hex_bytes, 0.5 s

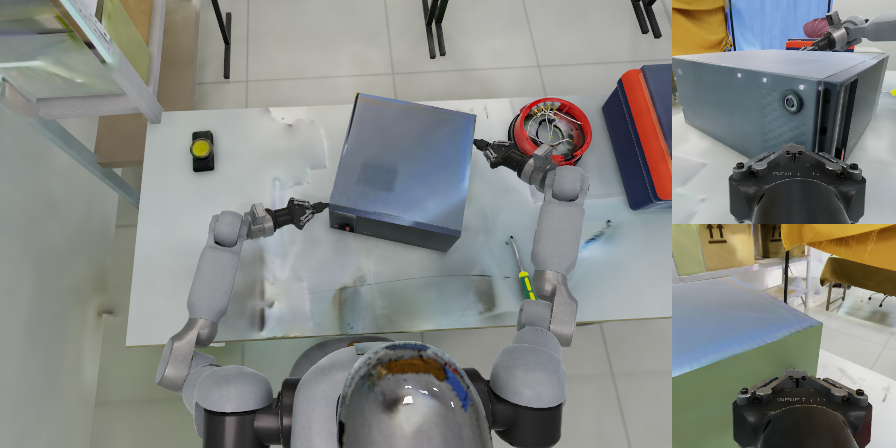R 385 1121 625, -61 41 67, 74 0 67, 0. L -32 1158 441, 88 30 37, 39 -1 -92, 0. Camera 1228, -1 95 31, 100 1 0

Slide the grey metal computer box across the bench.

8678258307FD7F0801FFF83782081180E7F47FCFFF
